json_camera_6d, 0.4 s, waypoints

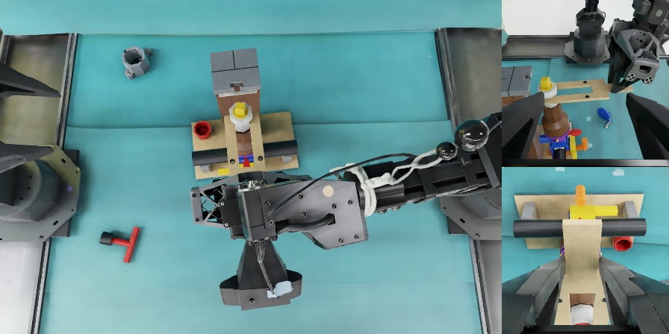R -1 39 556, -4 0 100, -99 11 -4, 23. L -226 -51 412, 99 3 11, 0 97 -26, 60. Camera 784, -2 -26 -96
{"right": {"position": [-0.001, 0.039, 0.556], "rotation": [0.108, 0.994, 0.008, -0.993, 0.109, -0.035], "gripper": 0.023}, "left": {"position": [-0.226, -0.051, 0.412], "rotation": [0.115, -0.259, -0.959, 0.001, 0.965, -0.261], "gripper": 0.060}}

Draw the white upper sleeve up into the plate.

{"right": {"position": [-0.002, 0.025, 0.561], "rotation": [0.109, 0.994, 0.013, -0.993, 0.110, -0.031], "gripper": 0.000}, "left": {"position": [-0.226, -0.051, 0.412], "rotation": [0.115, -0.258, -0.959, 0.001, 0.966, -0.260], "gripper": 0.060}}
